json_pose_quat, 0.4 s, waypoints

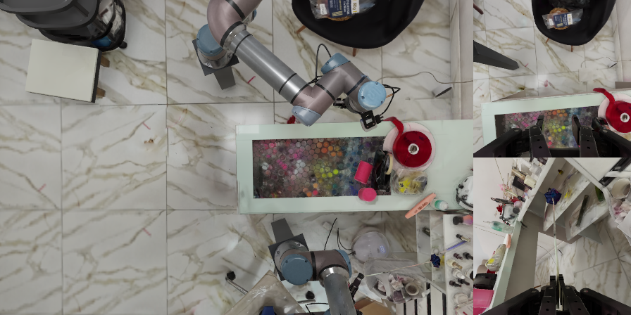R 254 -670 -39, 78 44 -45, -19 -52 -83, 6. L 366 44 402, 0 0 -100, 91 -42 0, 43. Camera 0 10 1981, -4 0 -100, 94 -35 -4
{"right": {"position": [0.254, -0.670, -0.039], "rotation": [0.398, -0.801, 0.288, -0.340], "gripper": 0.006}, "left": {"position": [0.366, 0.044, 0.402], "rotation": [0.001, 0.842, 0.540, 0.000], "gripper": 0.043}}

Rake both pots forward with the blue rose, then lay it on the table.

{"right": {"position": [0.311, -0.678, -0.048], "rotation": [0.405, -0.788, 0.301, -0.352], "gripper": 0.000}, "left": {"gripper": 0.044}}
